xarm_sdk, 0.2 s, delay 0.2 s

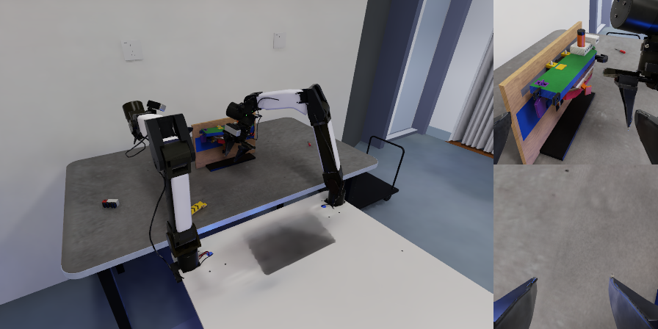R 317 -10 138, -2 46 -89, 95 29 13, 48. L 368 165 286, 39 -88 -25, -92 -40 -1, 87. Camera -577 430 666, 75 -43 -49, -50 -87 0
right.set_servo_cartesian([316.7, -9.5, 138.2, 171.4, -26.3, 110.7])
right.set_gripper_position(467)
left.set_servo_cartesian([368.3, 164.8, 285.5, -178.5, -75.2, -67.7])
left.set_gripper_position(838)

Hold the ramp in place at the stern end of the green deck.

right.set_servo_cartesian([297.8, 44.1, 105.1, 174.9, -28.2, 107.1])
right.set_gripper_position(476)
left.set_servo_cartesian([360.4, 167.0, 288.4, -180.7, -74.4, -64.7])
left.set_gripper_position(847)
